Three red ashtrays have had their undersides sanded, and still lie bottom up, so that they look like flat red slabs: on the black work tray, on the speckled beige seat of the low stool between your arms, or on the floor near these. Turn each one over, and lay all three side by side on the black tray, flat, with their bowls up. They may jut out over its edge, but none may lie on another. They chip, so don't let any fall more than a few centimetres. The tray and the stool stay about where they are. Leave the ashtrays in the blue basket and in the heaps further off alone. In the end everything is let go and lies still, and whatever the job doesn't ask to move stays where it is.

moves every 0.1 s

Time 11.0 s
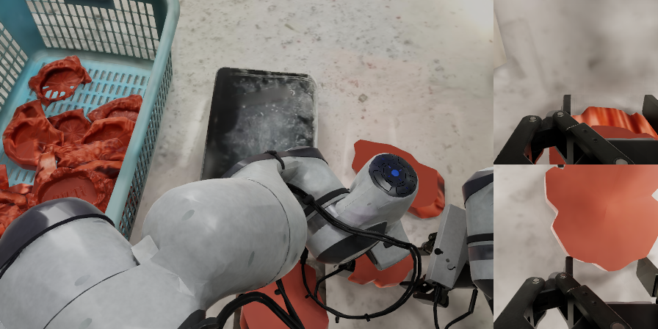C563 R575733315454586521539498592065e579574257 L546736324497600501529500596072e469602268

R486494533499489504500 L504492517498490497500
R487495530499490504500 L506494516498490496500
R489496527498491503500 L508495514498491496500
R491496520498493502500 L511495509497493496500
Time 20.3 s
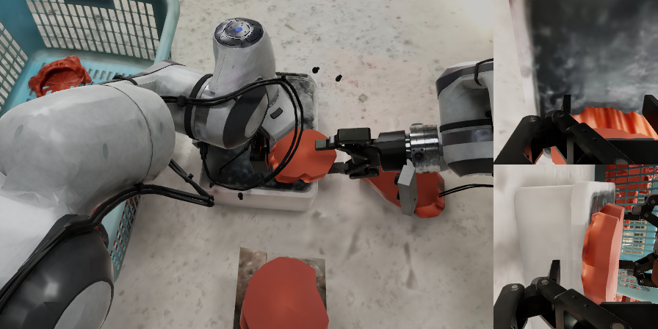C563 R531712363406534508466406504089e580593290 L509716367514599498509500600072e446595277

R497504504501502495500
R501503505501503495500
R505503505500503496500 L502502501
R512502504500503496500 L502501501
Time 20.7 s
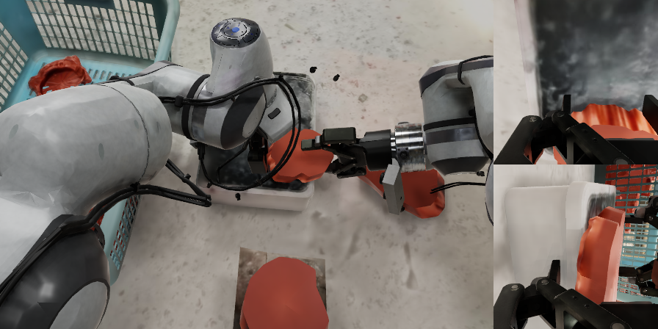C563 R525712364406534507466406504089e578593290 L508715367514599498509500600072e446594277

R515502504500503496500 L502501502
R517502504500503496500 L501501502
R517502504500503496500 L501501502
R517502504500503496500 L501501502
R517502504500503496500 L501501502
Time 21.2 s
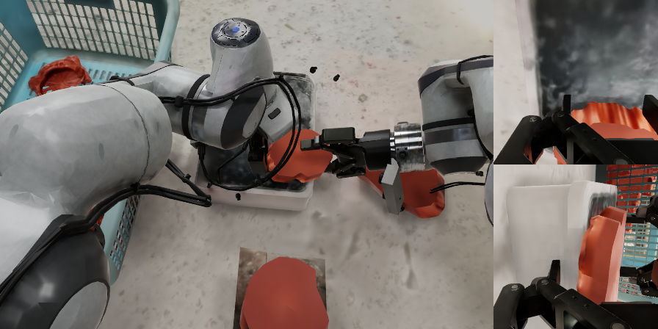C563 R525713364407535508465406504089e577593290 L508715367514599498509500600072e446594277

R516501503500503497500 L501501502
R514499502500503498500 L501501502
R511497500 L501501502
R507496499 L501501502
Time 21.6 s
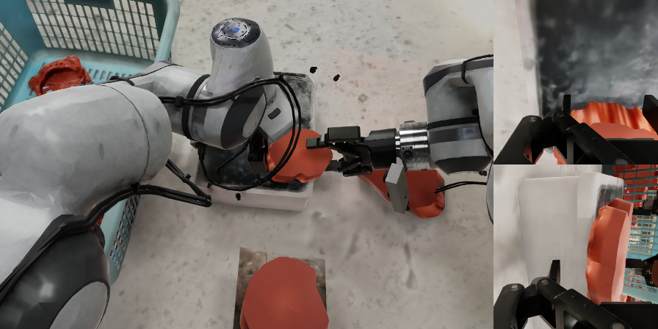C563 R528714365408537510463407504089e578592289 L508715367514599498509500600072e446594277

R503497497 L501501502
R500498496 L501501502
R499500495 L501501502
R499500496 L501501502
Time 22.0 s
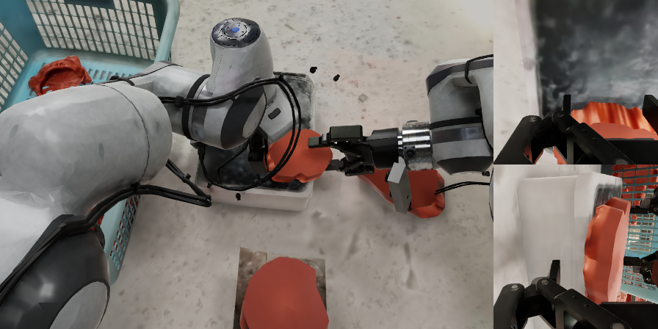C563 R529713365408538511463407504089e578592289 L508715367514599498509500600072e446594277

R499500497 L501501502
L501501502
hold
hold
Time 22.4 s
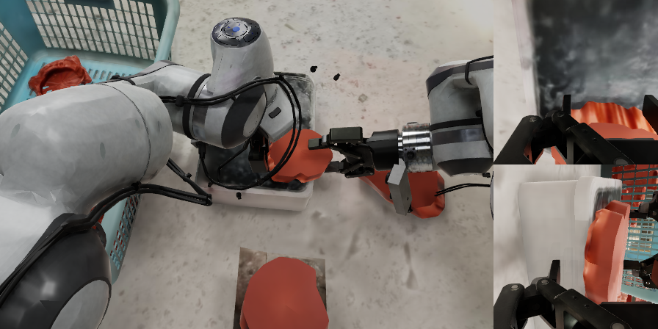C563 R529713365408538511463407505089e578591288 L509716367514599498509500600072e446595277

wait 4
R499500501 L501500499
R497501501 L502500499
R497501501 L505500498
R496501502 L507500498
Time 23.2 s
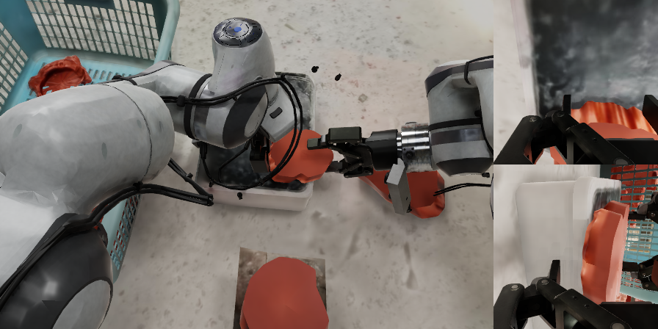C563 R529713364408537510463407505089e578591288 L509716367514599498509500600072e446595278

R497498502 L507500498
R498496502 L506500499
R499488502 L503501499
R500481502
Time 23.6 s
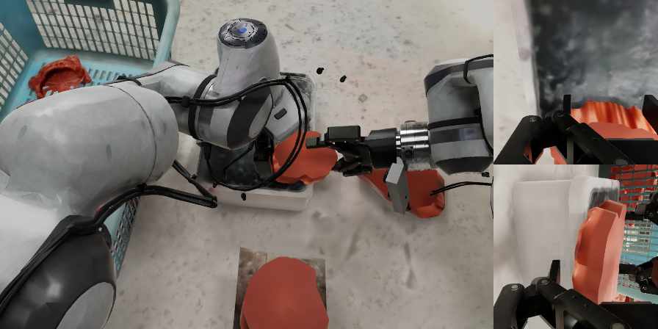C563 R528711365408537510463407504089e578591288 L511716367515599499511500599072e447595278

R500476501
R499473499
R498477497
R497481496
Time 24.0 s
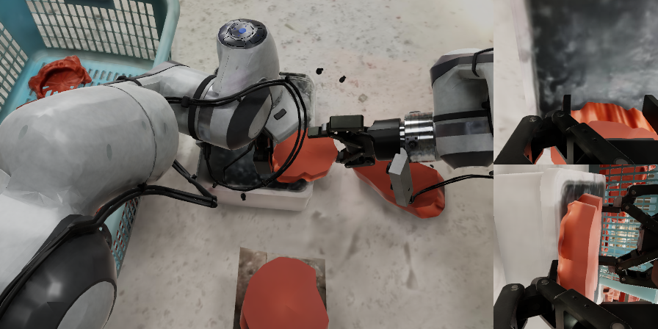C563 R528704366408537512463407504089e578588284 L511716367514599498510500599072e447595278

R495487495499498499482 L499496500500499501506
R494491495498498499482 L497494501500499501506
R495494495498498499465 L490483501500500501512
R497495495498498499480 L483473501500500501507
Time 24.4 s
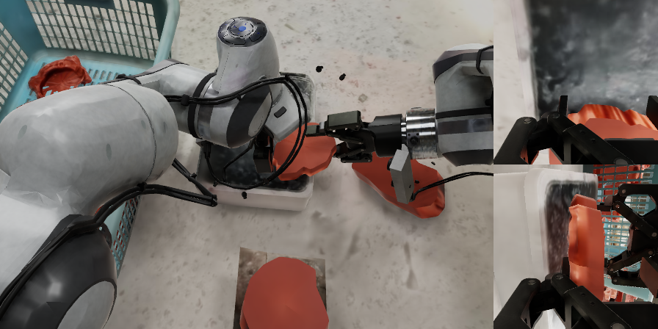C563 R528701366408537513464407504063e578586281 L511715368514599499509500600082e447595277

R499496495499498499466 L478454501500500501509
R500496494499497499480 L473437499
R502496494499497499465 L470423494500502501500
R503496494498497499480 L469416488500503502500
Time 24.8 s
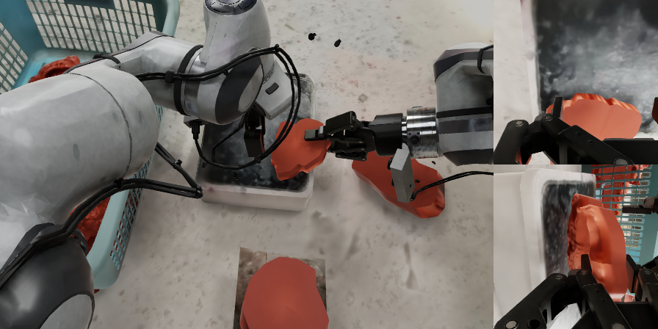C563 R527700366408537513464407504032e578585281 L506700370513599499508500600087e443590272

R504496494498497499468 L466418475500505504500
R505495494498497499474 L465422463501507507500
R505495494499497499472 L463429455501509509500
R505495494499497499472 L459436449502510511500
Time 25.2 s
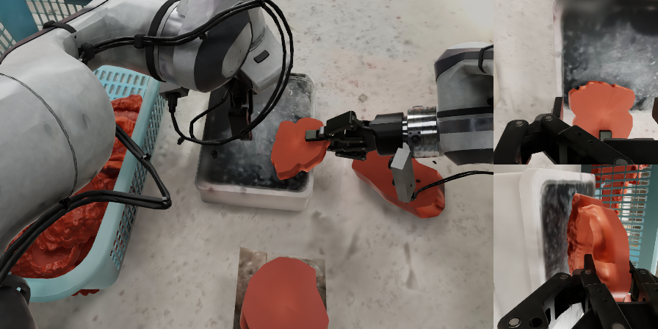C563 R528700366408537513464407504028e578585281 L500676363509600498511501599087e439581261

R504496494499497499490 L462451455503510511500
R504497493498497499490 L467465461503509509500
R504497493498497499490 L475482473503507507500
R504497494498497499490 L480495483502505506500
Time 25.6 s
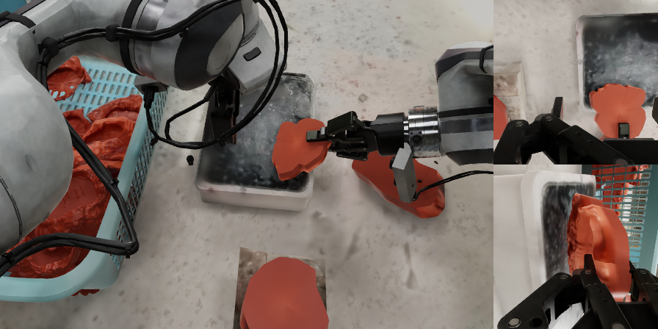C563 R528700366408537512463407504028e578585280 L494663354504600499516501599087e435576250

R503496495 L483503489502504505500
R501496497 L486505492501504505500
R499498498 L487504494502504504500
R498500499 L487502495502504504500
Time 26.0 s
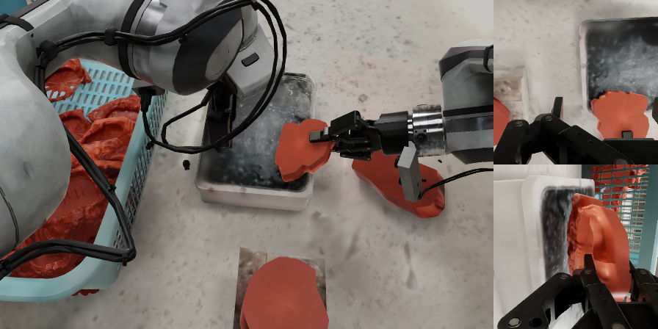C563 R529699365408538510463407505028e578584279 L493664353502600499517501598087e435576249

R498501500 L489501495502503503500
R498502500 L492499496
R498502500 L494498497
R499502501 L497498499
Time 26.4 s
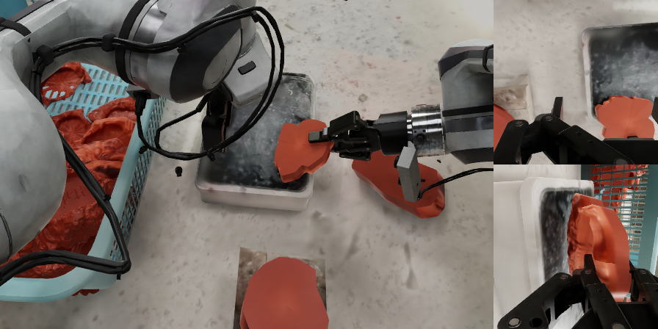C563 R529698365408538510463407505028e578584279 L491664351499600499520501598087e434575247

L499499501
L500500502
R500501501 L502501503
R500501501 L502502502
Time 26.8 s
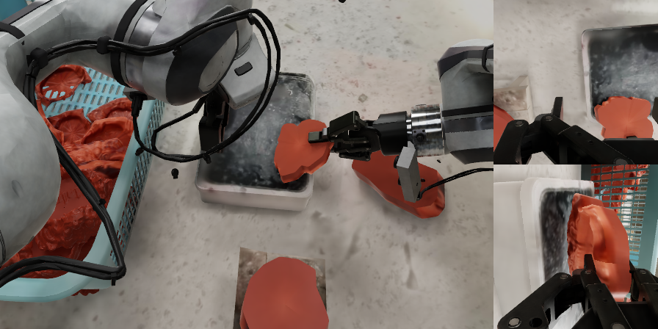C563 R529699365408538510463407505028e578584279 L490664351500600500520500598087e434574246

L502501502
L502501502
L502501502
L502501502
L502501502
L502501502
R501497501 L498500499
R502493501 L495498497
R503484502498501500490 L485494489
R505475503496502500490 L475490482
R503468508487507501490 L462484471
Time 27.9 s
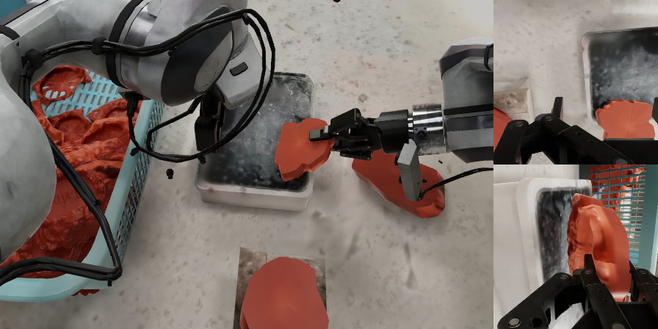C563 R529697365408538510463408509028e578584278 L488664350499600500520500598087e433574244

R500465512479510502490 L452478461
R494471518467515502490 L450475457
R489480523459519502490 L453476456
R485489527453522502490 L465481461
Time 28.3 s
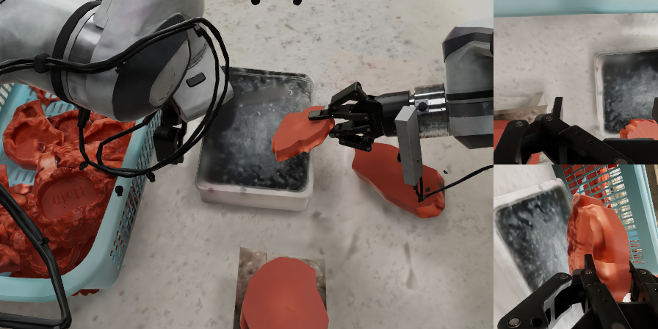C563 R528689369408539512469414539028e577582275 L476659344497600501520499598087e429572234

R483494530450523502490 L476488468498499497500
R482496532449524503490 L488494476498499497500
R483497534448524503490 L495497483497500496500
R484501536448524503490 L499499487497500496500
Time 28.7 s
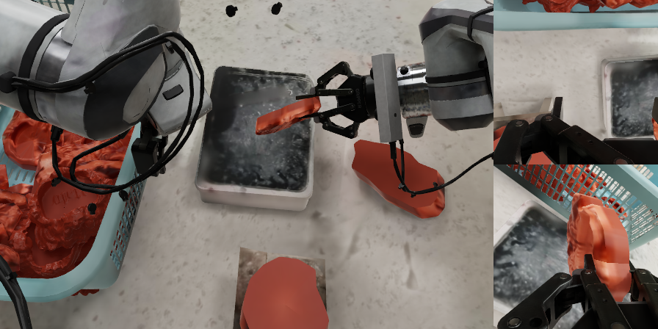C563 R522686377411544512489454588028e574582276 L470656338497600502520499598087e426571227

R485503538448524503490 L500498489497500496500
R485507539449526503490 L500498490497499496500
R485511539449527503490 L500497490498499496500
R485514539450528503490 L499497491498499497500
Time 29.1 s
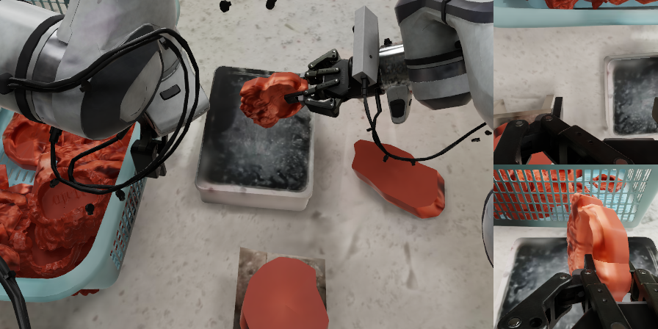C563 R517687386413547511516507599028e571586281 L470656337499600500520500598087e426571226

R486517538450529503490 L499497492
R487518538451530502490 L500497494
R487518538451530502490 L501498497
R487518539451530502490 L502500499
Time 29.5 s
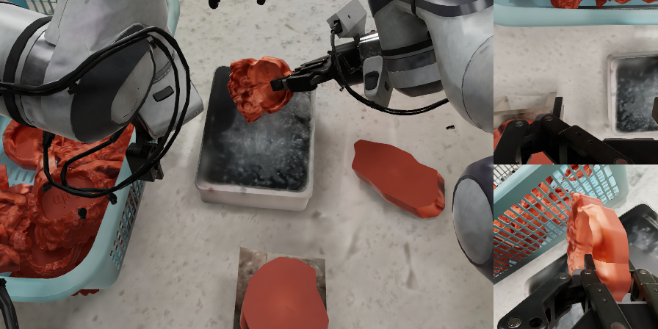C563 R512691394415552511543555572028e568590287 L470655335500600500519500598087e425571225

R488517539451530502490
R489519538454529502490 L501502501
R490521537457527502490 L501501501
R492527532466521501490 L500501502
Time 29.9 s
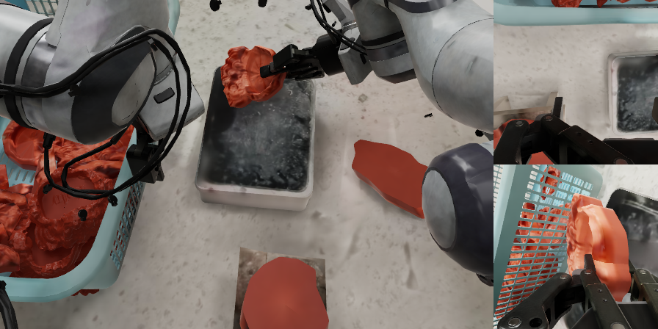C563 R508695402417555510556580523028e564597293 L470655335500600500519500598087e425571224

R494531527474517501490 L500500502
R497534520485510500490 L501500502
R499535515492505500490 L501500502
R501529512497503500490 L501501502
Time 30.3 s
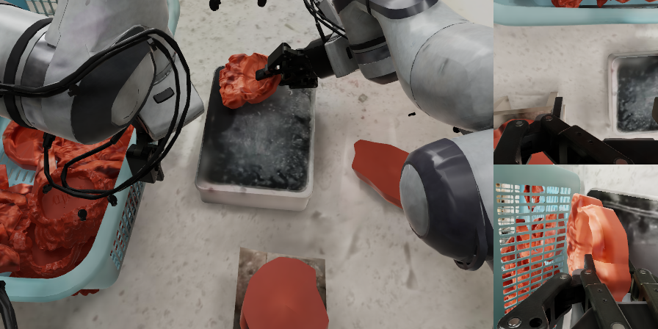C563 R506705405418557508558582503028e562603298 L470655335500600500519500598087e425571224

R501522511 L501500502
R500513511 L501500502
R500507511 L501501502
R500507510 L501500502
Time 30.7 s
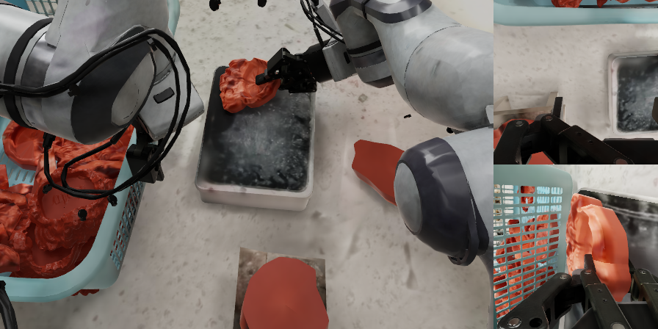C563 R506708405419558507558581502028e562605300 L470655335500600500519500598087e425571224

R500507509 L501500502
R500505509500502502514 L501500502
R499504509500503503508 L501500502
R498501510498504506522 L501500502
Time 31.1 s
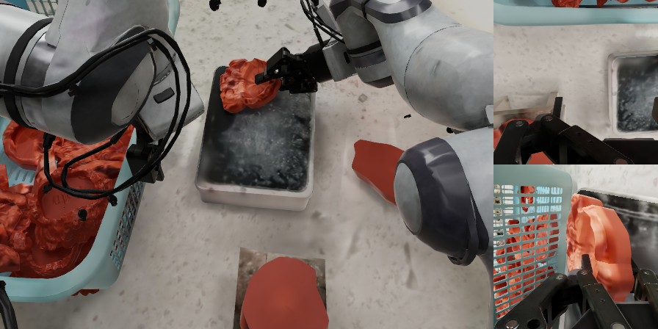C563 R506708405419558507558582502036e562605300 L470655335500600500519500598087e425571224

R497498510497505508516 L501500502
R502496510496505511513 L501500502
R508496510496506512500 L501500502
R516497509498505510500 L501500502
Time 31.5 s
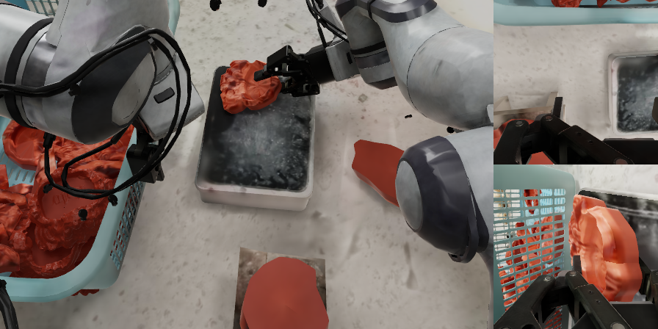C563 R507708405416554507554584496051e563606301 L470656335500600500519500598087e425571225

R522498508499504508500
R524498506500503506500
R524497504501502505500
R525498503502502504500
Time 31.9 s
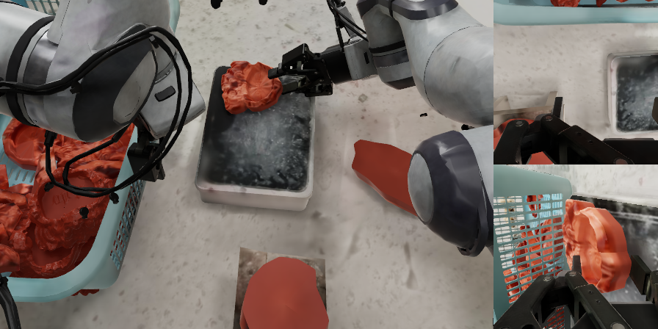C563 R514707406414551508551586493051e567607301 L470656336500600500519500598087e425571225

R526499500502501503500e518500501
R527499499502500503500e518499500
R528500496502500503500
R524501494502499502500
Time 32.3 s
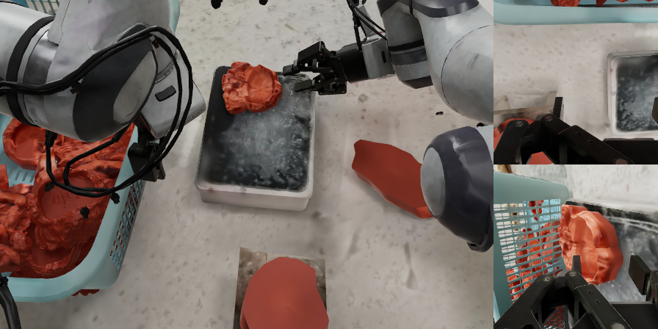C563 R521707407414549510549587492051e570607302 L471656336500600500519500598087e425571225

R520502493
R512502493
R507502494
R503501494
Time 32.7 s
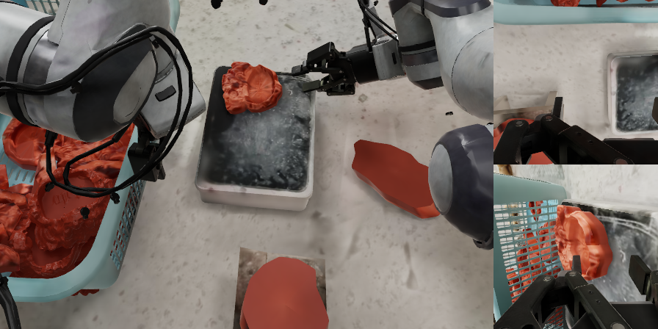C563 R525707407413549510548587492051e572607302 L471656336500600500519500598087e425571225

R502501494
R502501494
R503501494
R502501495
R502499497
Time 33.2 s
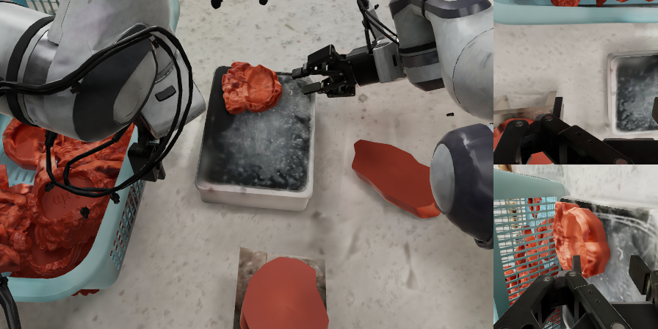C563 R525708406413549509549587494051e572607302 L471656336500600500519500598087e425571225

R502498498
R501498499
R500498499
hold
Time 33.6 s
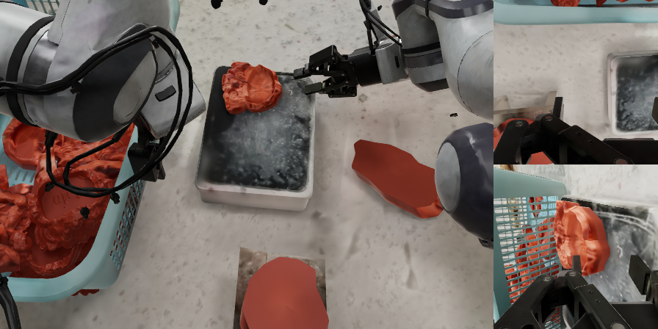C563 R526707406413548510548588494051e573606302 L471656336500600500519500598087e425571225

hold
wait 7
R496501499500502500500
R492501496500503500500
R485500491500507500500
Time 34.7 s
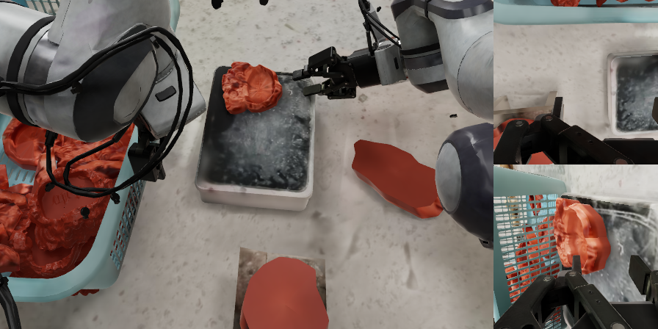C563 R525708404413549509548587494051e573605301 L471656336500600500519500598087e425571225

R478499487500510500500
R473496486501513500500
R472495485501513500500
R475494491501511500500
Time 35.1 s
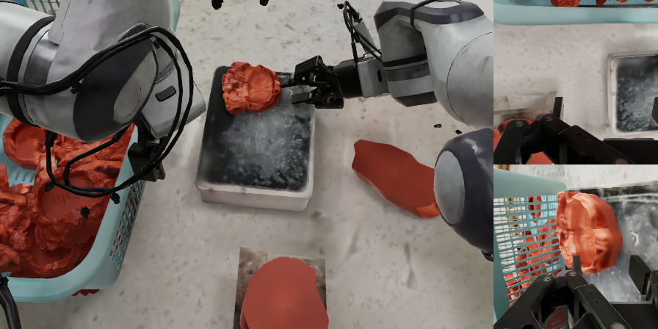C563 R518708400415550516549587489051e570601297 L471656336500600500519500598087e425571225

R479494497501508501500
R482495505501506502500
R484496511502505502500
R483498514501505502500
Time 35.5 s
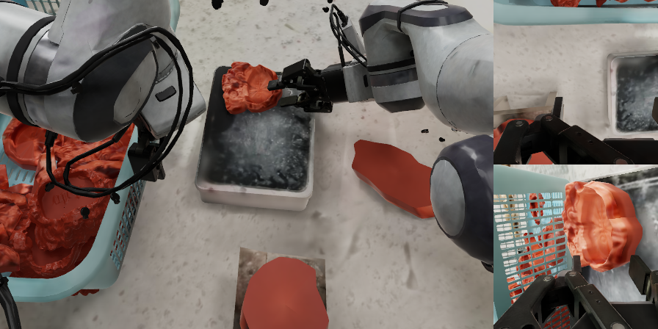C563 R512707398415550518549587488051e568598295 L471656336500600500519500598087e425571225

R482498517501505502500
R480498519501505502500
R479498521501505502500
R478499523501505502500
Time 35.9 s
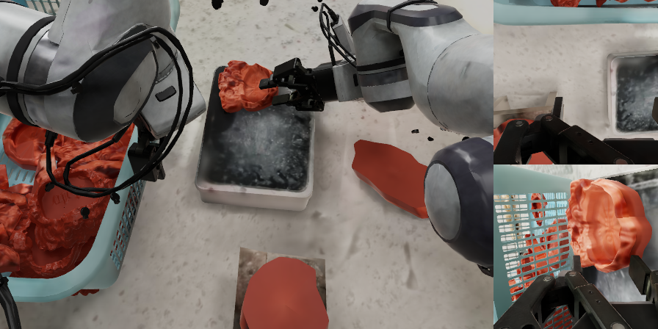C563 R508707399416550519549586490051e566598295 L471656336500600500519500598087e425571225

R477501524500505502500
R481502523499505502500
R485503521499505503500
R498503516499505503500
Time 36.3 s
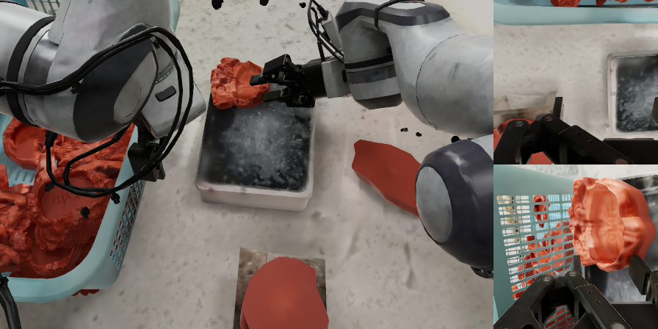C563 R504706401416550519549586490051e565599295 L471656336500600500519500598087e425571225

R509503510499505503500
R515502508499505503500
R519500505499504503500
R514499504499504503500
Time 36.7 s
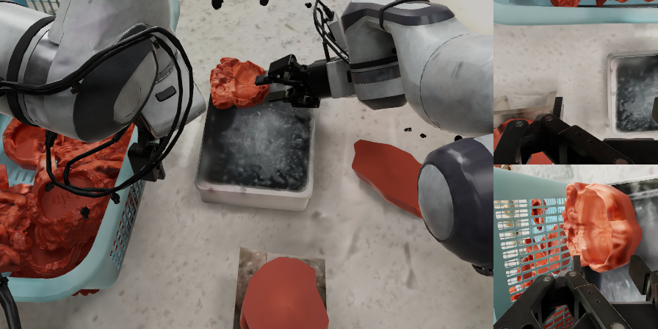C563 R507707401416551521549586489051e565599295 L471656336500600500519500598087e425571225

R508498503500503503500
R503497503500502503500
R500497503500502503500
R500496503500502503500
R500496503501502503500
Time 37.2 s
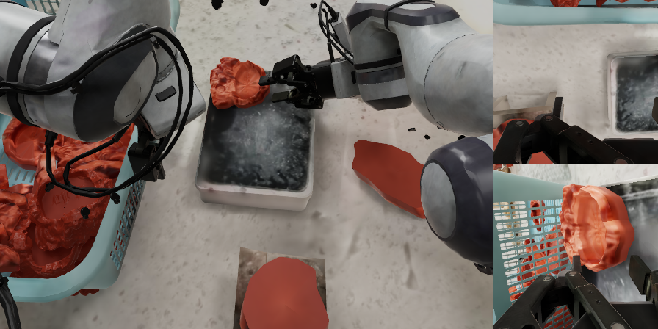C563 R508707401416550521549586488051e566599296 L471656336500600500519500598087e425571225

R501497503501502503500
R501497503
R501499502
hold
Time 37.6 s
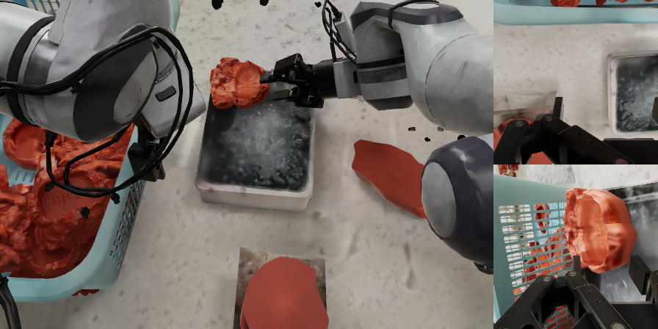C563 R509706402415548522547588487051e566599296 L471656336500600500519500598087e425571225

hold
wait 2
R501500500
R503499499
R509494499
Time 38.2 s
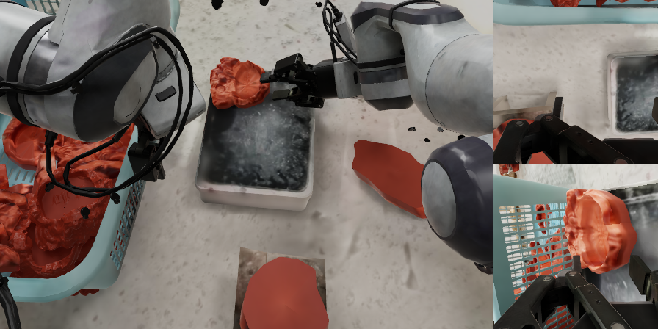C563 R509706402415548523546588488051e566599295 L471656336500600500519500598087e425571225

R515489498
R524482495501497499500 L504502501500499500500
R531478492503494499500 L510505501500497500500
R539480488508487498510 L524511503500493500500
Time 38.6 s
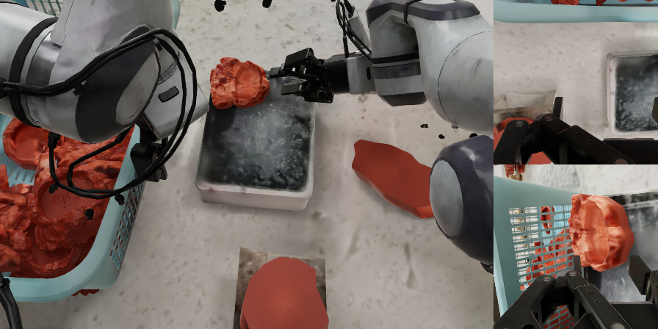C563 R515702403414546522545589491052e568598295 L472656336500600500517500599087e426571225

R544485484511481497510 L536518506500490499500
R549497480517472496520 L554527510500485498500
R551507480521466496511 L568535513499482498500
R552516483525462496516 L578540516498479497500
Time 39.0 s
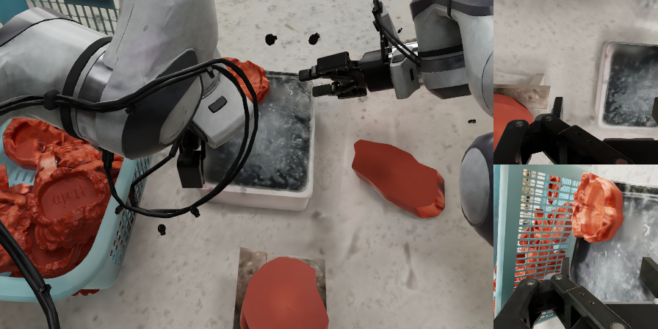C563 R529697396410543509544587520072e575598295 L485662336501600503501497600087e429571230

R553524488526459495507 L585541519498478497500
R553530490527457495508 L587540522498478497500
R553533491527457494500 L587540524498477497500
R554533492527456494500 L587540524498477497500
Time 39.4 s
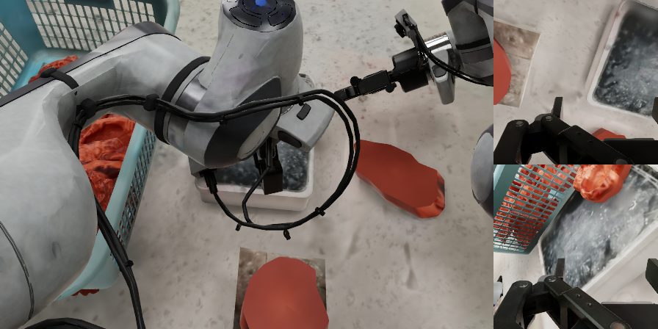C563 R544702391412545486528574560080e582606301 L508673340504600505478496597087e436575244

R555533492528456494500 L587540524498477497500
R557531492528456493500 L587541524498476498500
R559530491528456493500 L588541523498476498500
R561530491528457493500 L588542523498476498500
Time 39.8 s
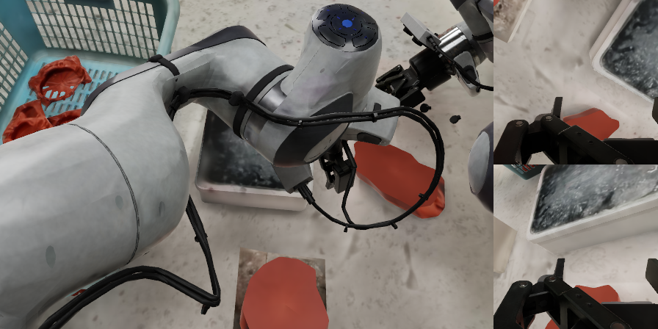C563 R559708386423554466497550586080e587616306 L532682344505600506455497589087e447582258

R561529490528457493500 L588543524498476497500
R562528490528457493500 L586544525499476498500
R562527489528457493500 L584545526499477498500
R561525489527458493500 L575542524499480499500
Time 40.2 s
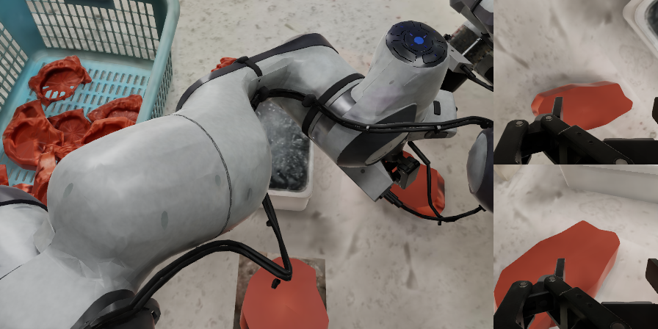C563 R575715382441568456459522589080e588619307 L556692348509599507435500576087e460596269

R560525491527460493500 L565538522499482501500
R554521492524465493500 L547531519499486502500
R547516490521469493500 L534523516500490502500
R536510489516477493500 L520516513500494502500
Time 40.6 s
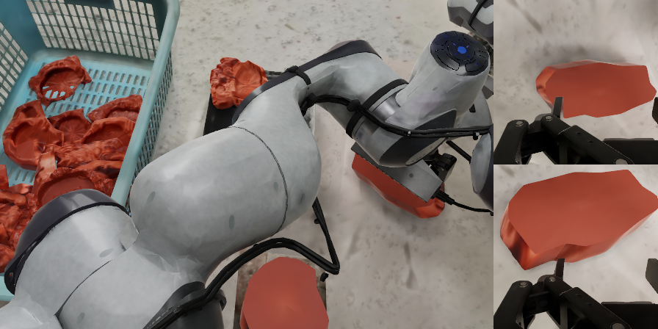C563 R588721381457579457431502573080e588616306 L570699352509599508425502566087e471609274

R528506490511483494500 L509511509500497503500
R519503492506490494500 L502509507500498504500
R514502495503494494500 L500508505500499504500
R512502497502496494500 L500509503500499504500
